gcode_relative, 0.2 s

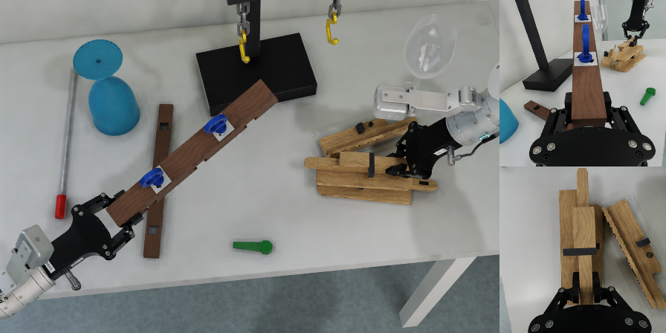R 578 -201 66, 6 50 -86, 99 -11 0, 14. L 502 211 111, 56 -82 8, -81 -57 -15, 34. Camera 93 53 1040, 45 -2 -89, -5 -100 0

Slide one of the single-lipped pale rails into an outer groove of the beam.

T1 G91 G1 X-0.6 Y0.1 Z7.0 A0.0 B0.1 C0.0 S0.0
T2 G91 G1 X0.0 Y0.0 Z0.0 A0.0 B0.0 C0.0 S0.0
